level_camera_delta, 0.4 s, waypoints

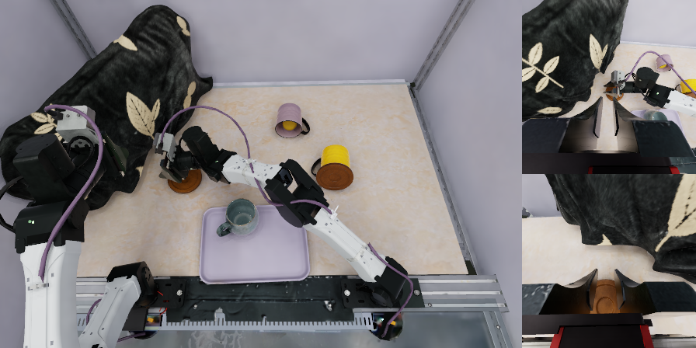R -326 804 471, -96 28 6, 6 -1 100, 34. L -334 556 375, 5 37 93, 100 -9 -2, 20. Camera 855, -2 87 49, 100 2 0

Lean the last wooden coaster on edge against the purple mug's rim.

R500499500500500499546 L500500500500500500500
